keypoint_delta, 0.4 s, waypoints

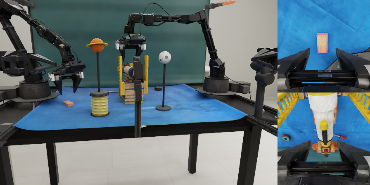R -46 58 1028, -7 97 24, -96 0 -27, 56. L -338 202 899, 0 100 -1, -73 -1 -69, 55. Camera 274, 0 22 98, 100 0 0

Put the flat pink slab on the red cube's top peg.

R500499494503499504496501497 L500500500497500497503500503
